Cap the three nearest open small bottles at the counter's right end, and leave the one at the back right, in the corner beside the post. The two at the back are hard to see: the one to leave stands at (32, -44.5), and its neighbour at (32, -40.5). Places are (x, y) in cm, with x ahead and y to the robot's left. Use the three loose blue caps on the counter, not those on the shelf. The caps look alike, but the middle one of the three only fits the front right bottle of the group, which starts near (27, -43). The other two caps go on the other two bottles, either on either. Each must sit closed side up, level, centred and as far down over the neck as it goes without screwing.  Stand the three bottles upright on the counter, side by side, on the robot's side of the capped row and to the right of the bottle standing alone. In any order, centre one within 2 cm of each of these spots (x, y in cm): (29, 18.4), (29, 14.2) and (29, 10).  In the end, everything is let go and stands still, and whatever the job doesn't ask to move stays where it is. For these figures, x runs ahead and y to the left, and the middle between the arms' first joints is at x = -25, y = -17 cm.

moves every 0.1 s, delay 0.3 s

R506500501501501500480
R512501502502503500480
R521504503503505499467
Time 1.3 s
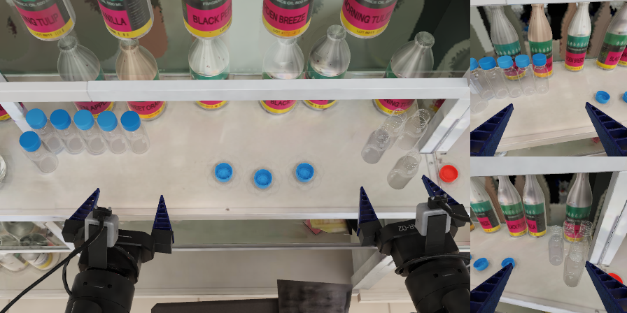C568 R564724330480524595598502520103e593718200 L458727326511527596599501488103e449721195

R526505503504506499477
R523506503503505499467e504497493
R518506502502504500478e505497496
R509504500501502499488
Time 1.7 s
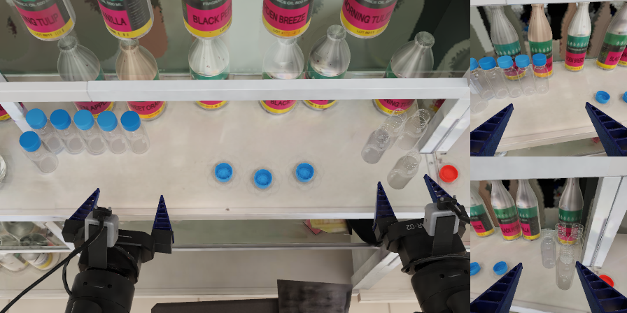C568 R571723331486519597599501515065e593718199 L458727326511527596599501488103e449721195

R505503499
R502502499
R501501499
R501502499
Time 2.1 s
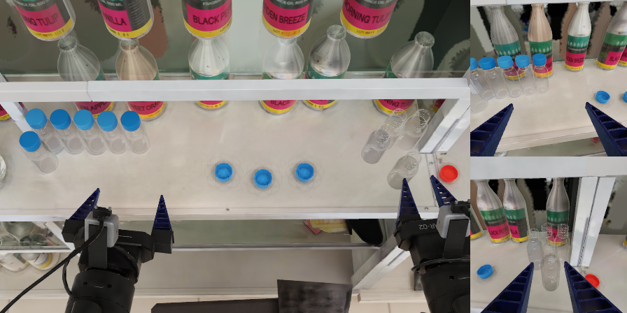C568 R575724331489517598599500511044e594717198 L458727326511527596599501488103e449721195

R501502499
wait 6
R500501507 L501499500
R499502515 L502499500
R496501524 L504497500500502499493e485497501
R495502528 L506496500500503499493e479496501
R496501521 L508493500500503500492
R497499514e505500515 L511492500500503498495
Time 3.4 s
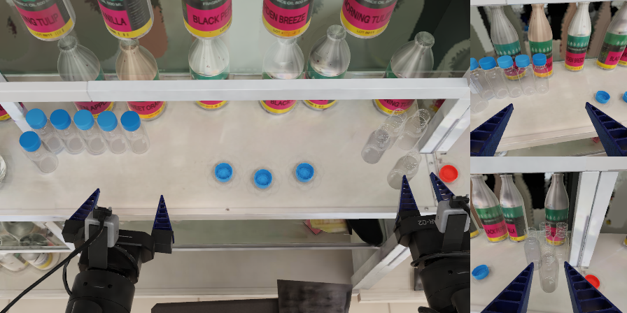C568 R575727336490518598599500511044e594718202 L459727326512527596599499488101e447721195

R498498507501500500460e507499509 L512491500500504498494e485497505
R497497504501499500460 L513492500499505498500e481495506
R498497502500499500468 L515491499499505499494
R498496502500499500477 L516490499499505498495
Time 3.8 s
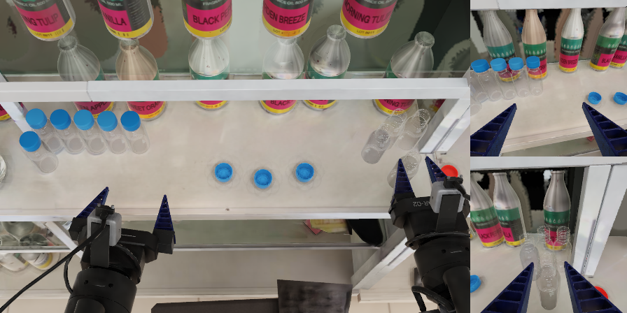C568 R575728342490518598599500510031e594719208 L462724326516527595599497484093e442720196

R498492500500499500477 L517489500499506497493
R497488498500499500477 L517489500500507497495
R494481496500497500490 L518489500500507498494
R492478495499496500490 L518489500499506498500
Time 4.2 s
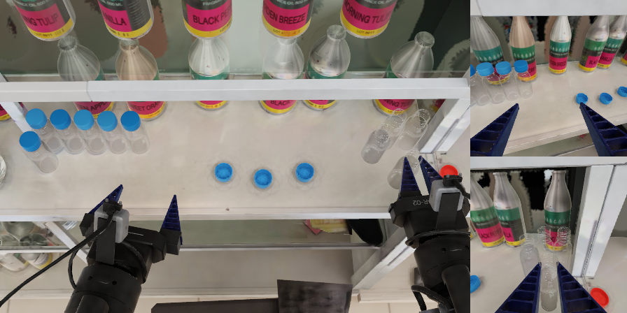C568 R575727341489519598599500511023e596719208 L468721325524529593597494476086e437719199

R485477495499494499490 L520489500498507497494
R476475496499492500490 L521489499499507497495
R462475495499488500490 L520490500499507498493
R454476494498486499490 L521491499498508498495e488495515
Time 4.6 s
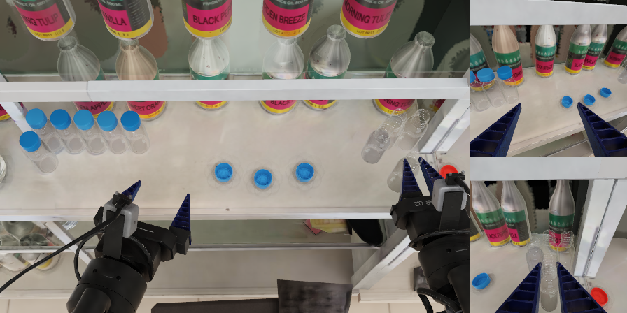C568 R572722339485522596599500515023e601717210 L475717325534529589594490468079e433718204

R444477494498485498490 L520492500499508498494
R438477494498484498490 L520493500499508498500
R432478493498483499490 L520495501498507498494
R431479494498482498490 L519496501498507498495
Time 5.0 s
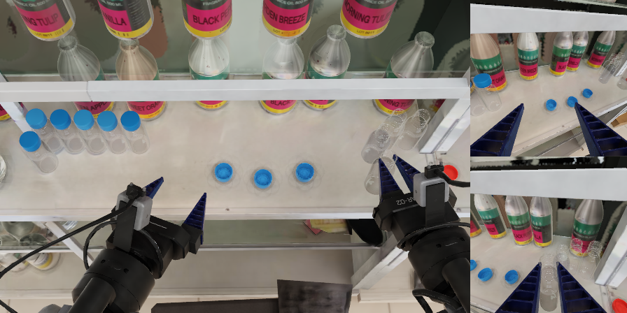C568 R556715337469527591595500532023e605715219 L483714324544530585590486458072e429716210

R430481494498482498490 L519498501498508498493
R432483495498483498490 L518499501499507499495
R436485495499485498490 L517501505499507499500
R440486495499486498490 L518503508498507499500
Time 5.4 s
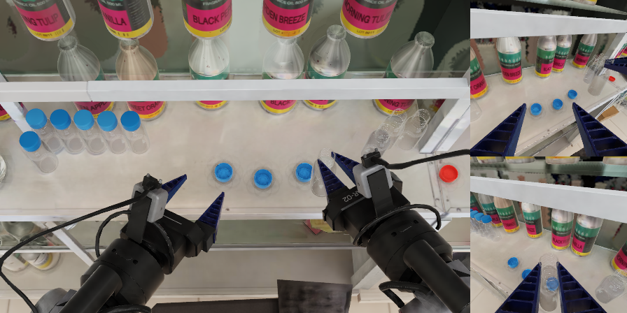C568 R528709335449532580584501554023e602713236 L491712324554530579584482449065e427715216

R448489495499487498490 L513506513499506500500
R456490497499489498490 L512507515499505500500
R470493498500493498490 L508507514499503500500
R479493499500495499490 L506505511500503500500
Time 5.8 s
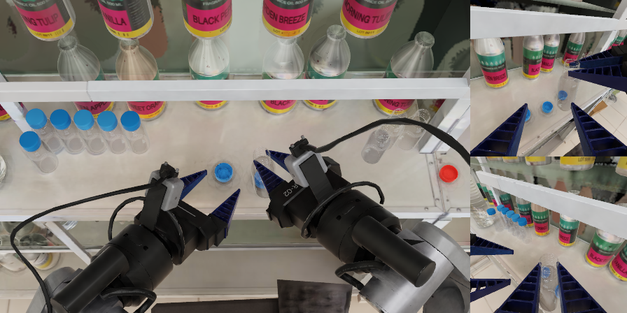C568 R507705333436536568573501568023e595710251 L497712326561531573579480443063e426714222

R490496500 L503503505
R495496500 L500501502
R498497500
R498497500
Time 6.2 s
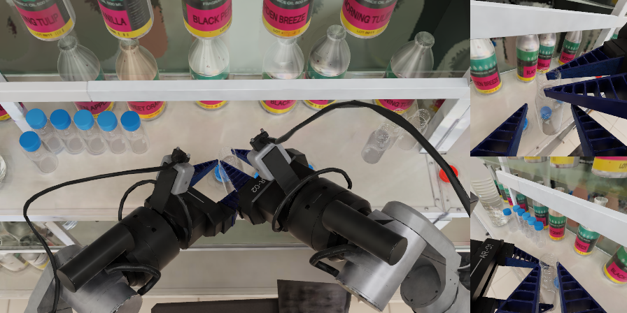C568 R496703333431538561567501575023e590707258 L501715331564531570577480439063e426713228

R498497500
R498496500
R498496500
R498496500
R498497500
R498497500
R499498500
R499498500
R499498500
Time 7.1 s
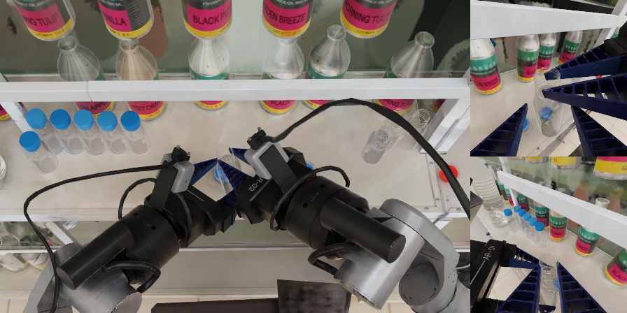C568 R496703333431538561566501575023e589707259 L501715331564531570576480439063e426712228

R499498500
R499498500
R499498500
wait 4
L500500500500500500460
L500500500500500500460
R500499500500500500514 L500500500500500500460
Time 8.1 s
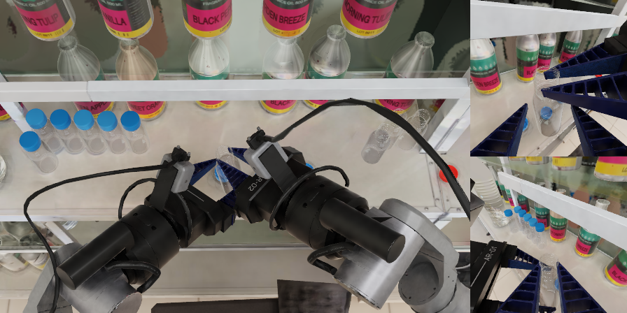C568 R495703333431538561566500575023e589707259 L501715331564531570576480439063e426712228

R500499500501500500505 L501500500500500499462
R503498497501500500527 L501500500500500499462
R506498495500500501521 L500500500500500500462
R514501490500502501515
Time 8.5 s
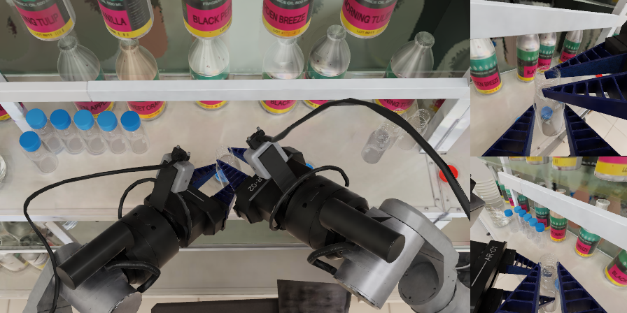C568 R495702333431537561566500575030e590707259 L501715331564531570576479439039e426712228

R520503486501503502500
R527512491501504502500
R532520499501505503500
R535536504502507503500
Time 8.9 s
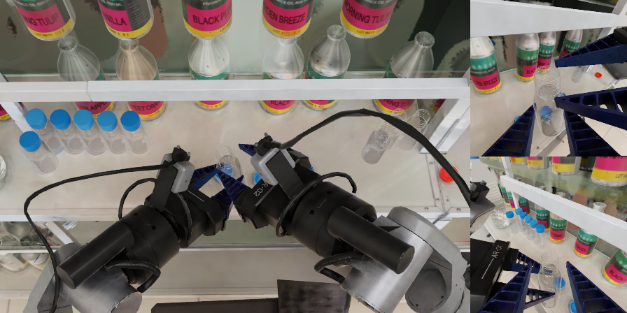C568 R499701329430535563567499574051e593708254 L501715331564532570576479439039e426712228

R535547505502509502500
R529559505500510502500
R521562506501510502500
R510561506500509502500
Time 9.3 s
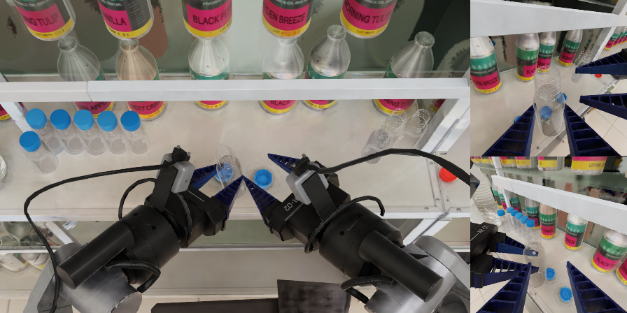C568 R511711330435528571573499568051e598714240 L501715331564532570576479439039e426712228

R503558506500509502500
R500549505500508502500
R500546502500508502500
R501533502500506501500
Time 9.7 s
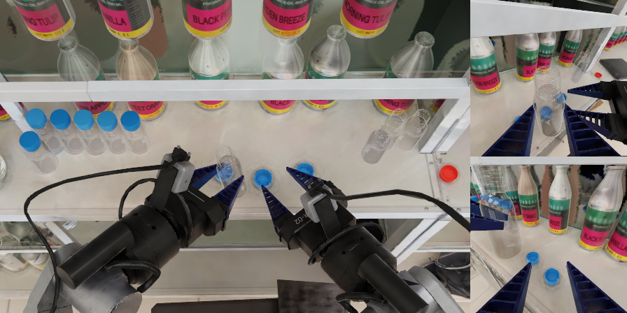C568 R516731334444522580582498558051e594719225 L501715331564531570576479439039e426712228

R501525500498504500500
R503512500
R502508498
R503505499
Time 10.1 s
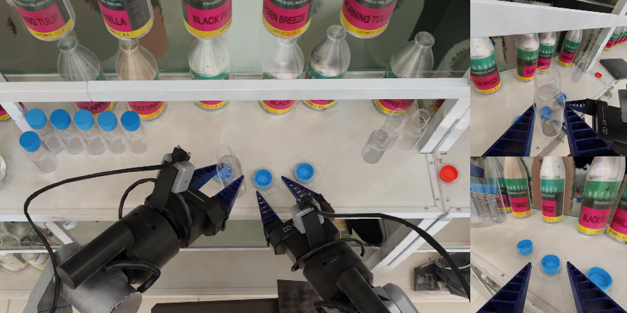C568 R515743335449520584586499552051e585722219 L501715331564531570576479439039e426712228

R503505499
R503505499
R503505498
R503504498
R502504499
R502504499
R502504499
R502504499
R502504499
R502503499
R502502499
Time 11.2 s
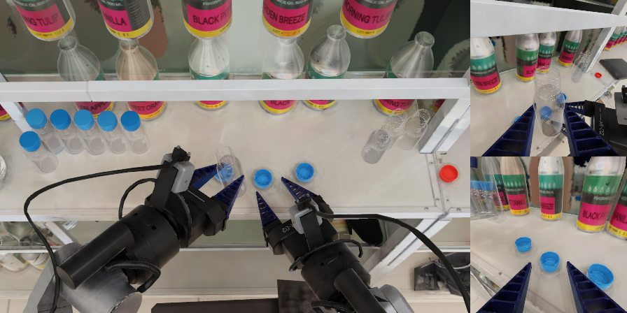C568 R515745335450521584586500551051e584723218 L501715331564531570576479439039e426712228

hold
hold
hold
hold
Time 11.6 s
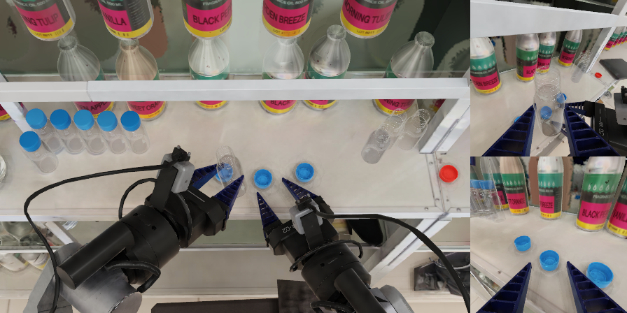C568 R516745335450521584586500551051e583723218 L501715331564531570576479439039e426712228

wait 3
R497504505
R494508510
R489509516
R487509519
R490506514
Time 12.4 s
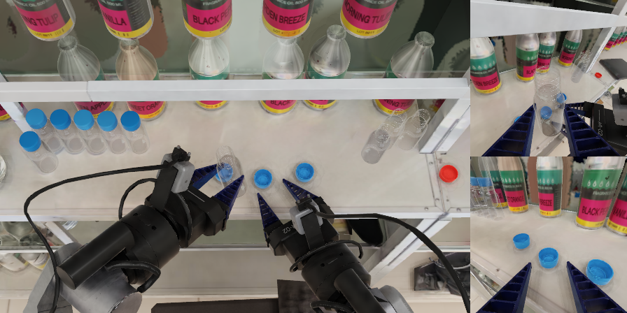C568 R515748336451522584586500550051e582723220 L501715331564531570576479439039e426712228

R494502508
R497499505501500501460
R497497504501500501460e504499507
R497497502501499500460e505499506
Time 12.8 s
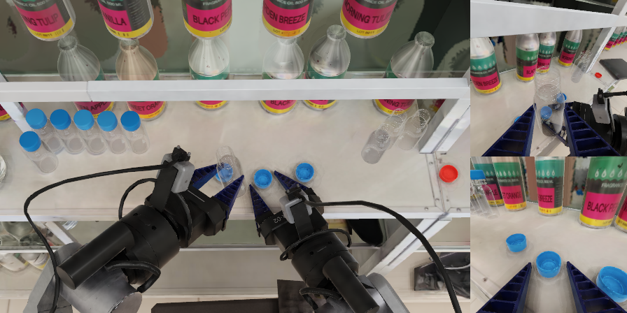C568 R512751341451522584586500550051e580723224 L501715331564531570576479439039e426712228

R497497501501498499468
R499489499500499500468
R500481498499499499468
R499468494496499504490
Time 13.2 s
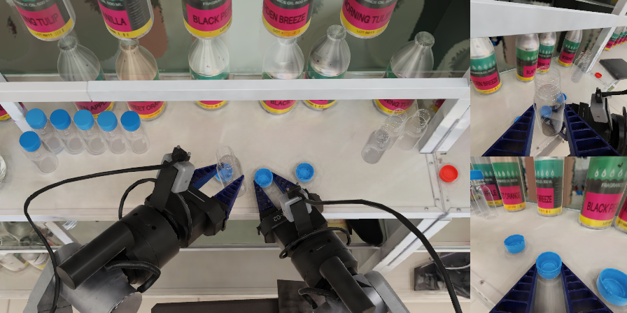C568 R513751342451522584586500551032e581722226 L501715331564531570576479439039e426712228

R500460491493499508490
R499449487488501519490e521495506
R500444485482504529490e517496504
R497439484478505536490
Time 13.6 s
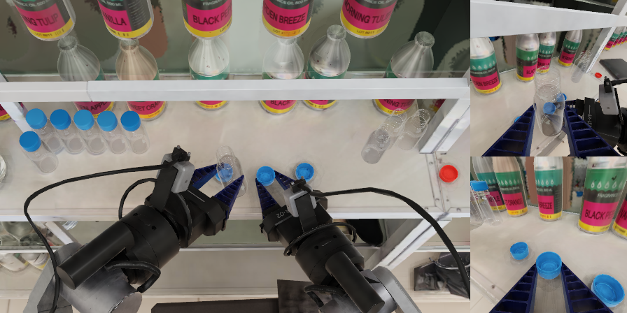C568 R513743340449525583586506551032e584722226 L501715331564531570576479439039e426712228

R497436484475506541490
R498442484473505542490
R498446485472505542490e492502500
R497457490471504542490e493501502
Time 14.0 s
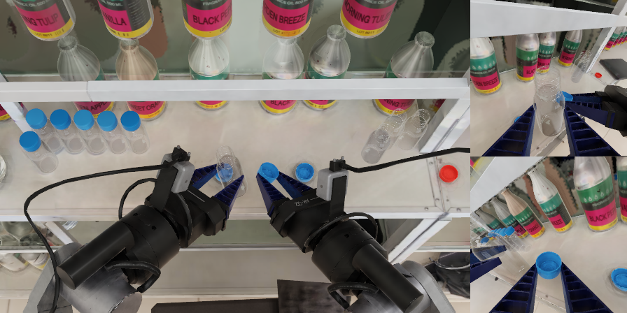C568 R512719332442523578570564533032e588721226 L501715331564531570576479439039e426712228

R493464493472503542490
R489475500470502542490
R484483503469501542490e481502500
R479492508467500540490e481501504
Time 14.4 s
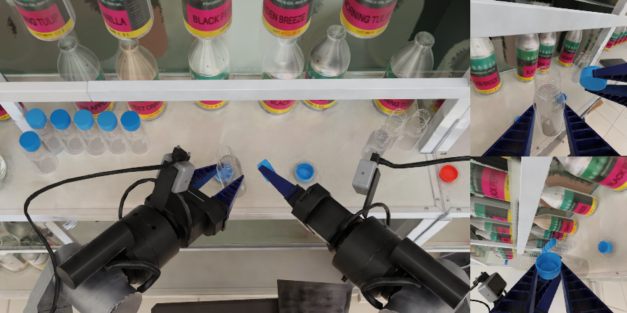C568 R510701327434515574516599494032e583722225 L501715331564531570576479439039e426712228

R472493508467498539490
R470492510469498535490
R472495511472498531490e495498513
R476496507482498521490e501498513
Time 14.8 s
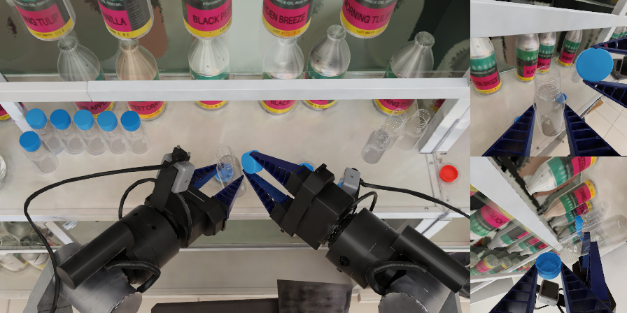C568 R502696329428506569459577451032e575723226 L501715331564531570576479439039e426712228

R486501502493498507490e506498509 L502500499e501500500
R490497502496499505490
R493497502497499504490
R495497501e502499505
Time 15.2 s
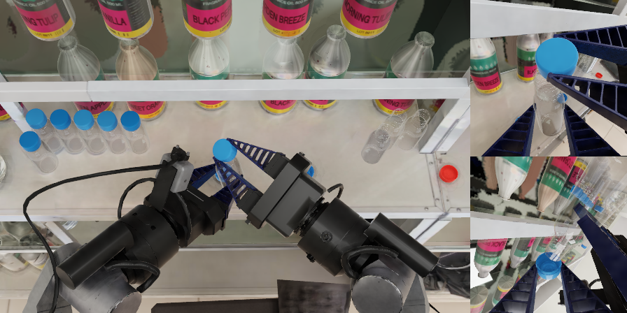C568 R494695332426501567440544433032e571723229 L500715331564531570576480439039e426712228

R498497501e505499504
R497498500
R497498500
R498498500
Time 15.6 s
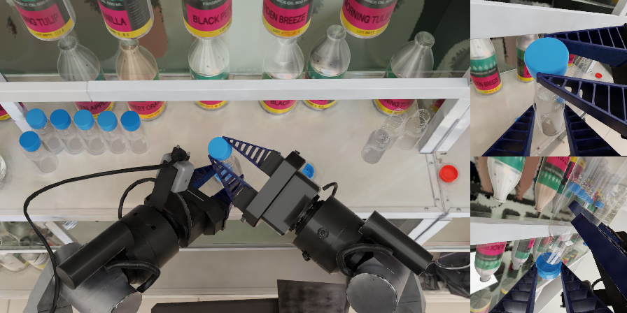C568 R493695333425500567439540432032e572722230 L501715331564531570576479439039e426712228

R498498500
R498497500
R498497500
R498497500
R498497500
R498497500
R498498500
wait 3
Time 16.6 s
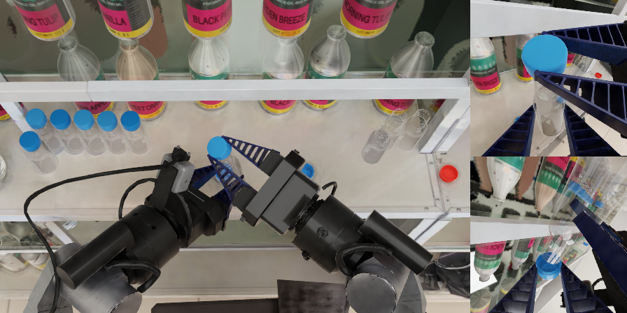C568 R493695333425500566439541432032e572722231 L501715331564531570576479439039e426712228

hold
R501504499
R502508497
R503513497
R503515498e525498503
R504512501e529496508
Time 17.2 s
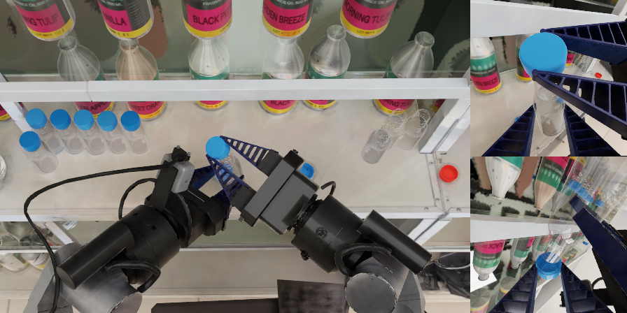C568 R493695332425499566440541432032e574722231 L501715331564531570576479439039e426712228

R503507501
R503503503496500503490
R504503504493500506490e511497506
R504503504487500510490e509498504
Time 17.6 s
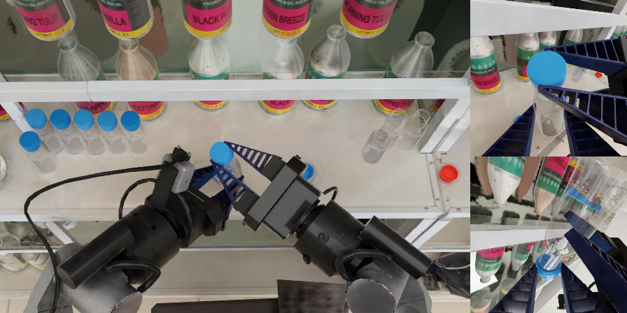C568 R494698332425500566439540432032e580721232 L501715331564532570576479439039e426712228

R504503503484500512490
R503503503484501513490
R504505501484501513490
R503509499490501508490e510499499
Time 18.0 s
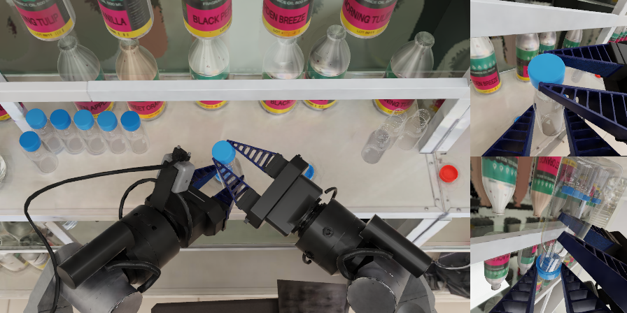C568 R495699334425500566436520426032e582721232 L501715331564531570576479439039e426712228

R502510498495501503490e519497502
R500510496
R500506497
R501506498
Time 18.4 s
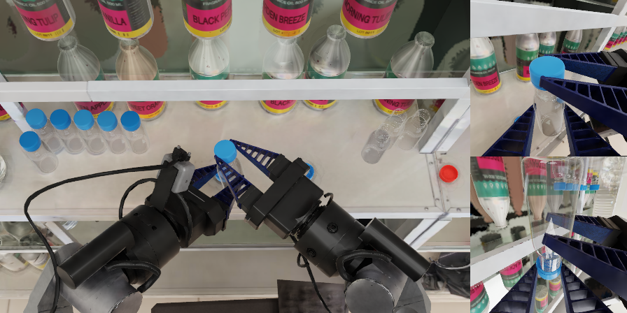C568 R496701334426500567433500426032e582722231 L501715331564531570576479439039e426712228

R501506499e507498501
R501506499e506499501
R501505500
R501505500
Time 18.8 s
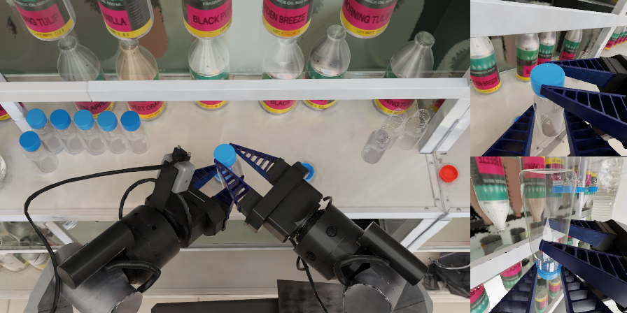C568 R495701333425499567433500425032e584721232 L501715331564532570576479439039e426712228

R501505500
R501505500
R501505500
R501504500499500499515
R500503500499500499515
R504501495499500499513e506500496
R506499488e509500491
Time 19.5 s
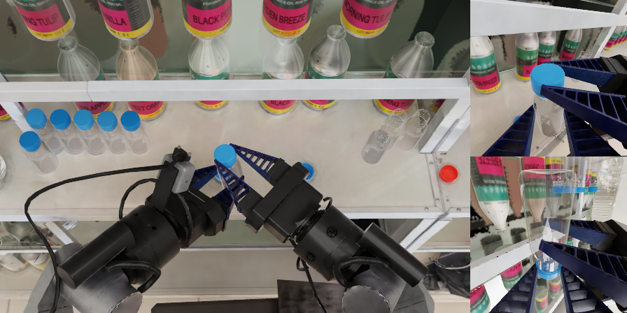C568 R495702333425499567433500425032e586721232 L501715331564532570576479439039e426712228

R514500486504501495500 L497502499500498501490
R520500487507502492500 L493503499501497502490
R525501493517503482500 L486505499502494503490
R527501499525503474500 L479507500503491504490
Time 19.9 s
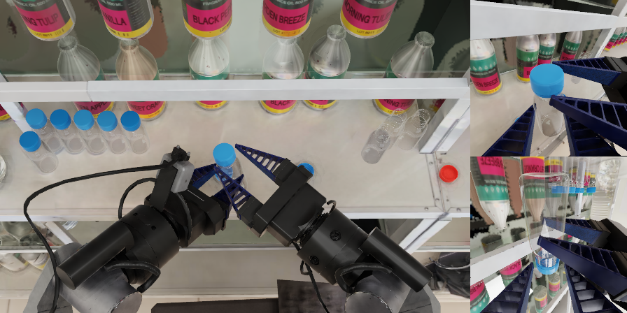C568 R497701330426501567433504426045e589720230 L500714331563531571577480440039e426713227

R529501502531505467500 L474509499503488505490
R530501503534506463500 L469510499503486506490
R533502503533507460500 L464512499502483506490
R536504505532509458500 L460513499502481506490
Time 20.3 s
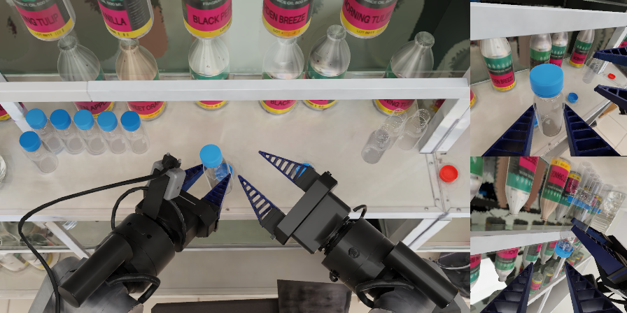C568 R508701329430504572440551438045e599717227 L492716332552530580585488449039e429716221

R538502506530509457500 L458514499501480505490
R539504507527509456500 L457515500500478504490
R540504508525509455500 L456516502499477502490
R540506509523509454500e510494495 L456516503499477501490e527506495
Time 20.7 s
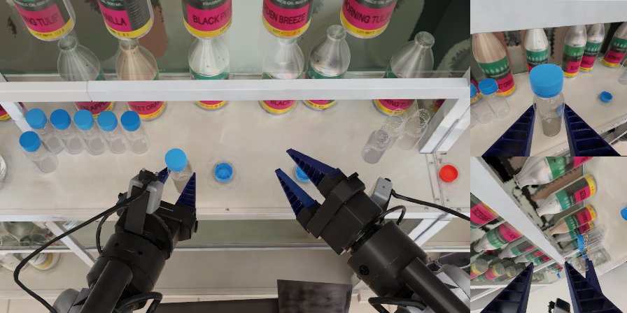C568 R522702331444509582484596479045e607714226 L476720333527530592596498473039e439720212

R540511510520508452500e511493499 L454519505498476500490e522504502
R540515511517507452500 L458520506498477500490
R537520511515505451500 L460518508499478499490
R535523512514504450500 L459517509499478500490e520502518
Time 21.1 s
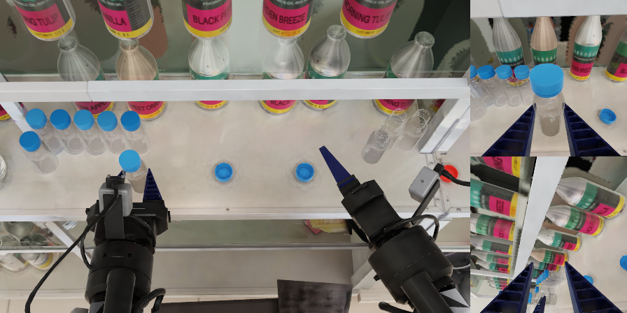C568 R539704335463512592551586509045e612710225 L456725335493530595600500507039e452724209

R533529512510505454500e503497504 L463516509499480500490e504500522
R531531511507505459500e498501502 L468514510499483500490
R525529510503504473500 L473513509499486500490
R522527509501504484500 L476512507499487500490e496498521
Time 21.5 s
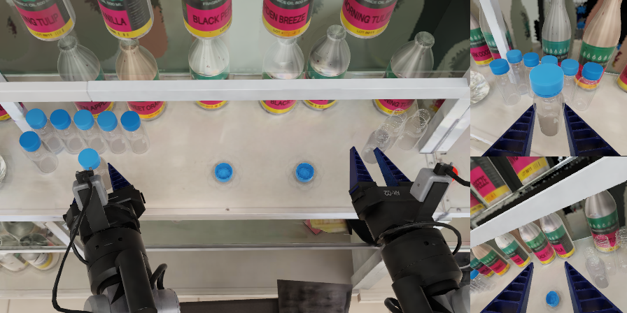C568 R555713340481515597595528515045e616707227 L439731339463530588592499539039e461725214

R516519506500504492500 L484509505499491500490e489498516
R510515503499504498500 L491505504499495501490
R505508501 L497503502
R503505499 L499503500e495499502
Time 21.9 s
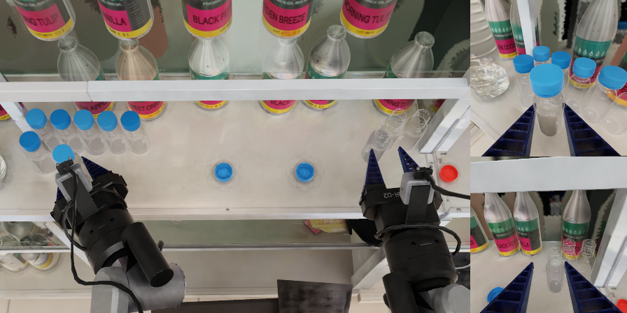C568 R563723343491517598600500509045e615707227 L429735342448531580584499555039e461724222

R502503499 L500502499e495500501
R502503499
R502503499 L502502500
R502502498 L501502500
